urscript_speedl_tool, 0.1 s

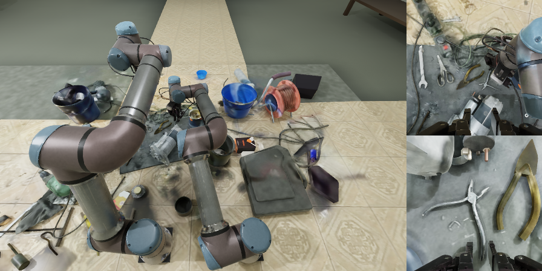R -192 914 898, -5 99 -13, -92 1 40, 23. L -274 564 777, 7 99 11, 98 -9 20, 30. Camera 948, 0 77 63, 100 0 0

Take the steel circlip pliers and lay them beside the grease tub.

speedl(in_tool([0.076, -0.012, -0.113, -0.03, -0.01, 0.00]), a=5) # right
rq_move(186) # right
speedl(in_tool([0.000, 0.000, 0.000, 0.00, 0.00, 0.00]), a=5) # left
rq_move(169) # left
